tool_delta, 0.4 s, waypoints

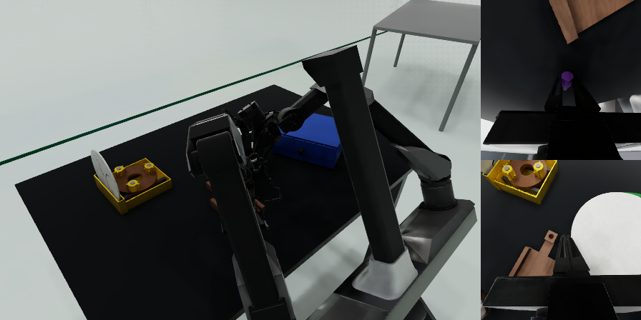R -51 591 831, -72 63 30, 39 0 92, 0. L 4 680 577, 0 100 0, 98 0 19, 18. Camera 694, 0 59 81, 100 0 0

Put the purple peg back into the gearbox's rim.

R502507498500500500500 L500500500500500500482
